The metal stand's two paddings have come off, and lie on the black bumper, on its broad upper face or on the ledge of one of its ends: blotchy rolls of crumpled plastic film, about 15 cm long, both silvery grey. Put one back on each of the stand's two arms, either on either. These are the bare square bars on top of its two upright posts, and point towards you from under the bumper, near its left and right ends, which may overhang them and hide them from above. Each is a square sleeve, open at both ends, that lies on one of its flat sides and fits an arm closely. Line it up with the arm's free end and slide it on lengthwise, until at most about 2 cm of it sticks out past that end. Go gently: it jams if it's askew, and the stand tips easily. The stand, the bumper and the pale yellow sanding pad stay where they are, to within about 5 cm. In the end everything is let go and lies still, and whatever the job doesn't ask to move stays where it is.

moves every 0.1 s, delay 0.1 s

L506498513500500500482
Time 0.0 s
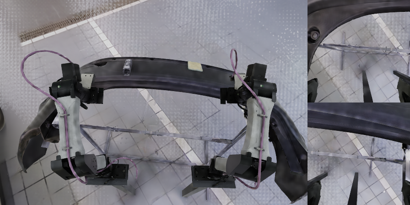C558 R584674362502589546600500497090 L425672365500589546600502497090

L512496526500500500482
L517493538501500500490
L518490543
L518488543504497500500
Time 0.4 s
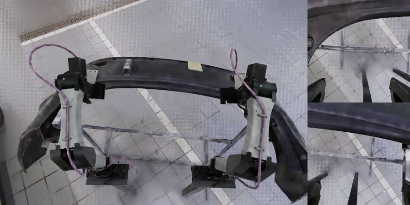C558 R584674362502589546600500497090 L429673373501590543600502493072

L512488533504496499500
L513490533504496499500
L515491534504496500500
L519491541504496500500
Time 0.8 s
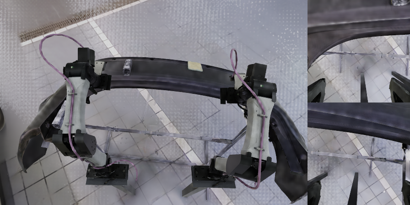C558 R584674362502589546600500497090 L434671384501590544600502494072

L516493532504497500500
L515495532504496500500
L516495533504496500500
L520493540505496500500
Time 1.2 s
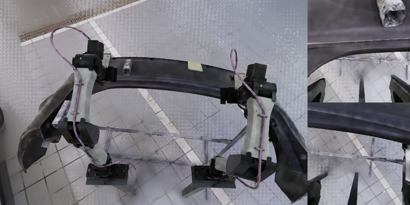C558 R584674362502589546600500497090 L440671394500589545600503494072

L517497531503496500500
L516500529503496500500
L517500530503496500500
L520498535505496500500
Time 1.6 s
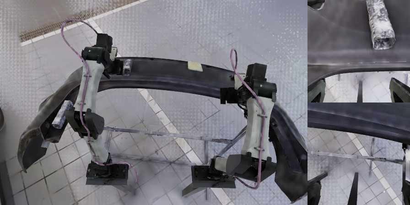C558 R584674362502589546600500497090 L445671405499588548600503495072

L517501529503496500500
L514505523502496500500
L511503519502496500500
L510502518503497500500
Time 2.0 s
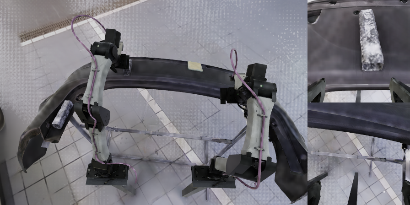C558 R584674362502589546600500497090 L451672414499586551600503497072

L510502517503497500500
L508503514502497500500
L507501513503497500500
L506501511502498500500
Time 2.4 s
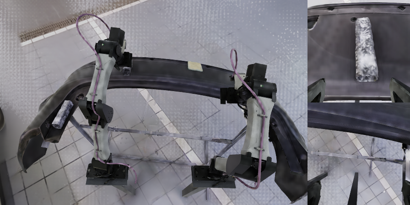C558 R584674362502589546600500497090 L454673419498585553600504498072

L505501510
L505501511502498500500
L505504510
L504504507
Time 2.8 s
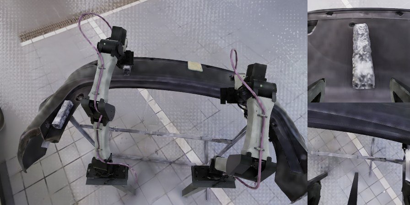C558 R584674362502589546600500497090 L456672422498584555600503498072

L503502505
L501502502
L500501502
L500501502
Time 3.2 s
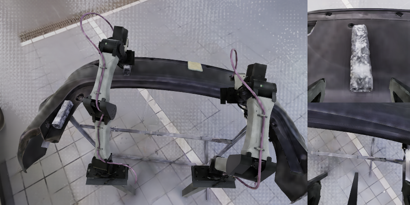C558 R584674362502589546600500497090 L457673423498584554600504498072

L500501503
L501503502
L501503502
L501502501
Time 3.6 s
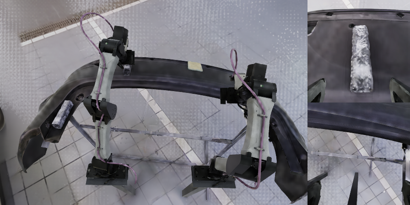C558 R584674362502589546600500497090 L457673423497584554600504500072

L500500501
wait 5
L500513502498499499500
L501526504496498499500
L501535505494497499500
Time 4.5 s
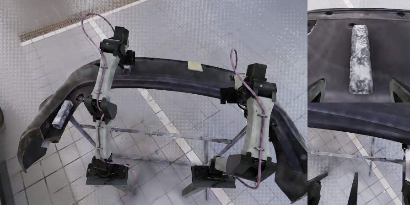C558 R584674362502589546600500497090 L457677423496585552600504500072

L502524504498498498500
L502513505501498497500
L502510503501499497500
L502501502503499497490
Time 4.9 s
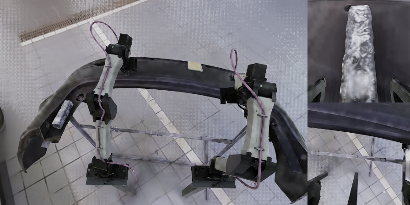C558 R584674362502589546600500497090 L457690424494589544600505502072

L502498501503500497490
L501497499503500497494
L501494499503500497500
L501492498503500497500
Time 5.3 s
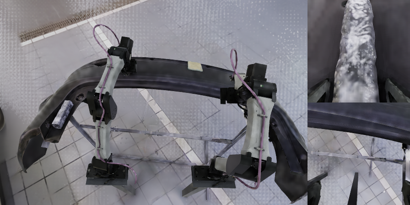C558 R584674362502589546600500497090 L457696425494590543600505503062

L501490498503500497500
L500492497503500497500
L500491496503500497500
L500490495502501497488
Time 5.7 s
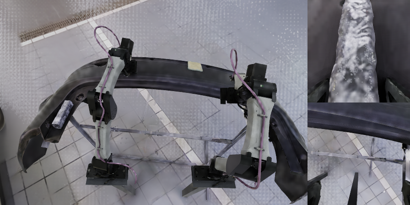C558 R584674362502589546600500497090 L458697426495590544600505503062

L499489493501501498488
L499488493501501498493
L498489493
L498489493
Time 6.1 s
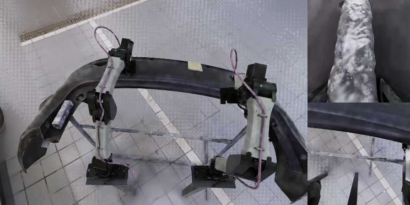C558 R584674362502589546600500497090 L458698427495589545600504503050

L498489493
L498490496501500499495
L498493498501500500495
L499498499
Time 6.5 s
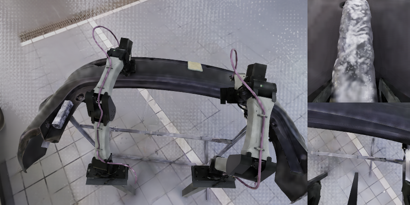C558 R584674362502589546600500497090 L458695425497589546600502503047

hold
hold
hold
L500500500500500500460
L500500500500500500460
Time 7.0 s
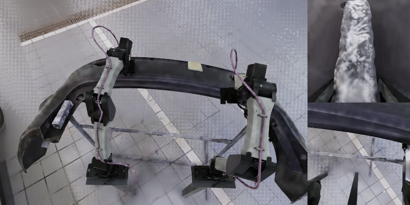C558 R584674362502589546600500497090 L458695425497589546600502503043

L500500500500500500460
L500500500500500500460
L500500500500500500460
hold
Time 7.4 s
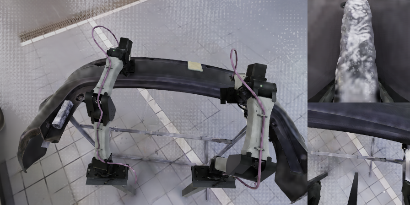C558 R584674362502589546600500497090 L458695425497589546600502503040

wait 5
R495504500497503503482 L500489499
R490509500495506506482 L499478498
R483516499491510511490 L500468497
R477521497487513515500 L500470499
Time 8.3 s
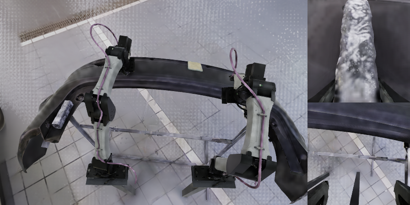C558 R582674363500590544600502494072 L458688424497588548600502503040

R474523494485516517500 L505484490497507500490
R472522493484517517500 L509496481495513501490
R477516492487514514500 L510506478493513501490
R475516491486515515500 L516492480499518498490
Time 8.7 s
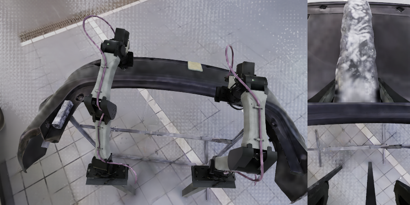C558 R576680363494594533597513481072 L458679422500587549600501498040

R473517491485516516500 L521483481505521495490
R467520492483517518500 L526486481506525493490
R465521492481518519500 L530489485507527492490
R465521491480519519500 L532494490508528491490
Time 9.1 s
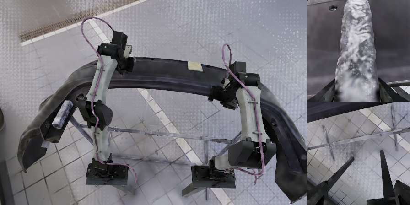C558 R568684363485596523591522466072 L462677413511588546598498480040

R464520490479519519500 L532500491507529491490
R464520490479519519500 L531503487507529491490
R463519491479519518500 L531500484509529491490
R463518491478519518500 L530498476510530490490
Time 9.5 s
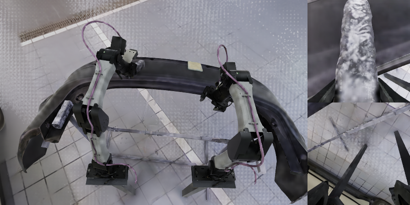C558 R559690363473596512580529448072 L468679407529586542590491457040

R463516492478519518500 L529495471511530490490
R466514493479518517500 L527494467512528491490
R468513494480517515500 L525495465512526491490
R472510494482514513500 L522496469511522492490
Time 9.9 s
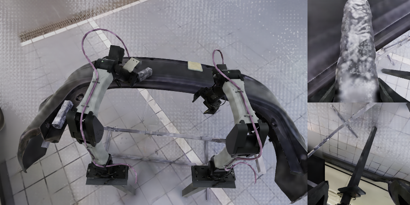C558 R550695362460592501566529431072 L473681395544582538576489436040

R473509494483513513500 L523500467510521493490
R474508494483512512500 L523503466509520494490
R474509494483512512500 L521506463508519495490
R474508494483512512500 L521506464508518496490
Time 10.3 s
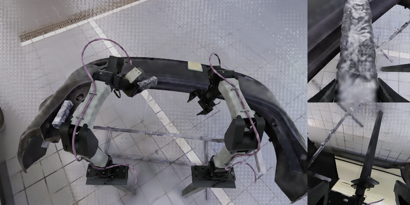C558 R543697363451587495554526420072 L477683383553578534563490423040

R474508493482512512500 L522507464508517496490
R474506494482512512500 L522509465508517496490
R474505493482512512500 L523512466507517496490
R475504493482512512500 L524514468506517496490
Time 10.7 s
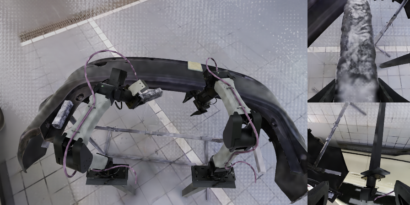C558 R537699363442581490543520412072 L482687369558576529550494414040

R477503492482511512500 L525513471506516496490
R481502493485509510500 L521508481505512496490
R483502492486508509500 L520506486504511496490
R485500491487506508500 L520504490504510496490
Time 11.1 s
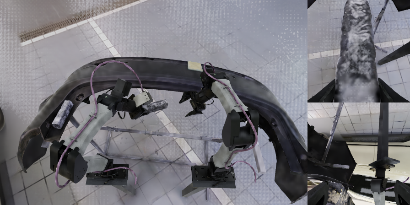C558 R531700363435575488533514407072 L487693359562575523539497408040

R486500491487506507500 L519506489503510497490
R488500491488505507500 L518506488502509497490
R489501491488504506500 L516503491502508497490
R490502491489503505500 L514502493502507496490
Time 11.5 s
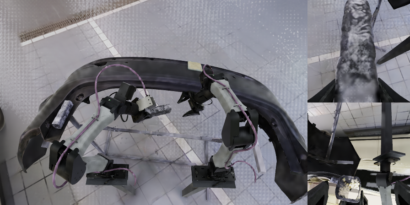C558 R529700362431571488527510404072 L491695355563575519532498405040

R490501491490503505500 L513502494502506497490
R491501491490502505500 L513502494501506497490
R492501490490502505500 L513502494501506497490
R492501491490502504500 L513502495501506497490
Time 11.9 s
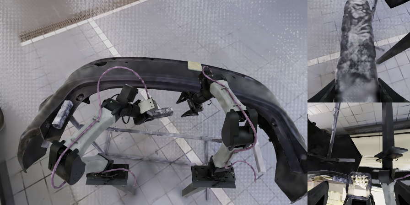C558 R527700362428569487525507403072 L493696353564575517528498404040

R493502491491502504500 L511502496501505497490
R494502491491501503500 L509500498501504497490
R495502491492501503500 L508499499501503497490
R495502491492500502500 L508498500501503497490
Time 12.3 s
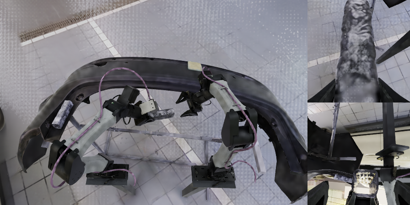C558 R527700362427567487523506403072 L494697352565575516526499403040

R495501491493500502500 L508498499501503497490
R496502491493500502500 L508499499500503497490
R498501492495500501500 L507499499500503497490
R500500494496500501500 L504500500
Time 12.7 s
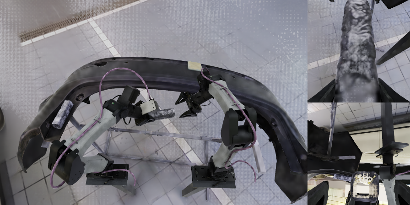C558 R526700361426566484523503403072 L495697352566573516525499403040

R500500497 L503501500
L501503500
L500503500
L500504500
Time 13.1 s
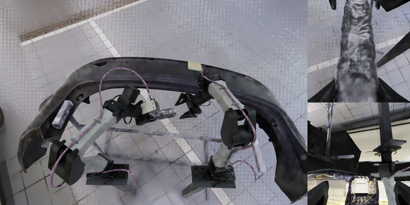C558 R525700360426565482523499403072 L496696352568572516523499403040

L500503501
L499502501
hold
hold
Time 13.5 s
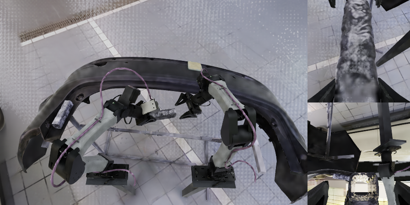C558 R525700360426565482523499403072 L496697352567572515523499403040

hold
R491500498500501499500
R483500495499501499500
R479500493
R480497495500502500500
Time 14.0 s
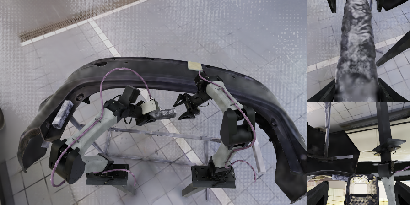C558 R522701358427565479524497403072 L496697352567572515523499403040

R487494499501503500500
R489492501502503501488
R490492501503503501488
R489492500503502501493
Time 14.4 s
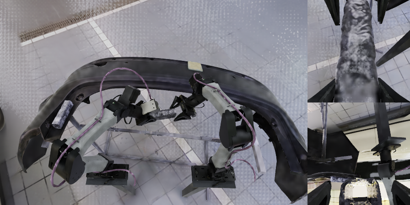C558 R518702357427565478523494403064 L496697352567572515523499403040

R489491499503502501500
R490491500503501501500
R490492500503501501500
R493492500504501501490
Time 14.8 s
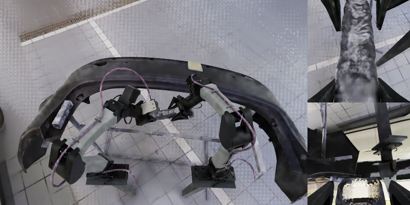C558 R515702356427565478523493403061 L496697352567572515523499403040

R496492501504502501490
R498492502504502501494
R499493501504501501500
R499493501504501501500
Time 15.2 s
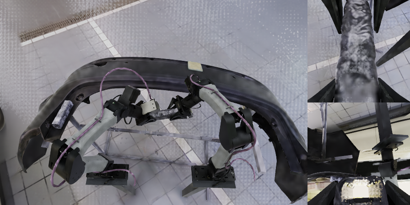C558 R514701356427565479523493403051 L496697352567572515523499403040

R499493501504501501500
R499494501503501501495
R499496501502500501495
hold
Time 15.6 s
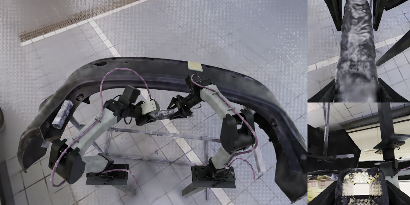C558 R514700356426565481522496402047 L496697352567572515523498403040

hold
hold
hold
R500501500500500500460
R500501500500500500460
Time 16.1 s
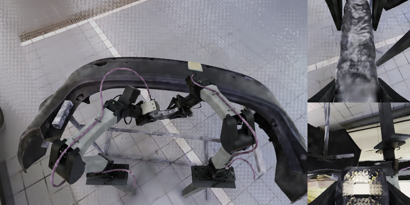C558 R514699356426565481522497402044 L496697352567572515523499403040

R500501500500500500460
R500501500500500500460
R500501501500500500461
hold
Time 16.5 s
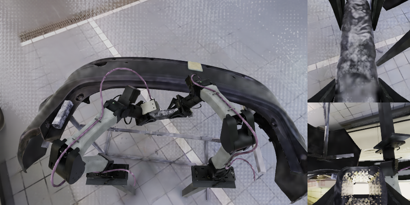C558 R514699356426565481522497402040 L496697352567573515523499403040

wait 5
L501499499500500500528
L501499500500500500528
L500499500500500500525
hold
hold
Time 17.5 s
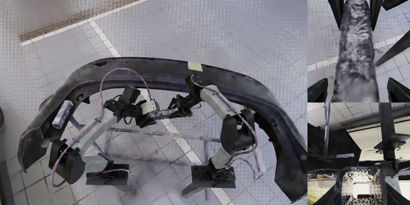C558 R514699356426565482522497402040 L496697352567573515523498403067

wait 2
L489489499499499500500
L479479497499497499500
L470470496499496499500
R514500495499503499490 L469473496496491496490
R527500492498505499490 L471482496491486494490
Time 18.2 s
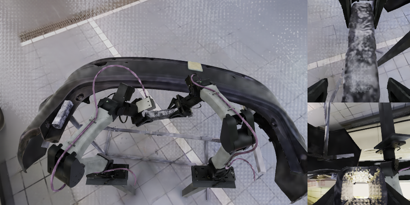C558 R514700356426565481522497402040 L490691352568572518527498404065

R539502486496508498490 L476494496488485494495
R545499483497509498490 L481499497487484494500
R544498480498508498490 L484502497487485494500
R530498483500505498490 L489505497489489496500
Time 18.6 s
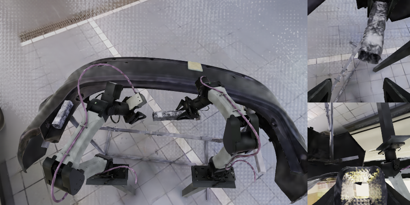C558 R525702355425565485512491401040 L482685353569568524541491409058

R530501481499505497490 L488505498489488496500
R533504480498506496490 L487504498489487495500
R540506477497508496490 L484503499488484494500
R532505481498506496490 L488504498490488495500
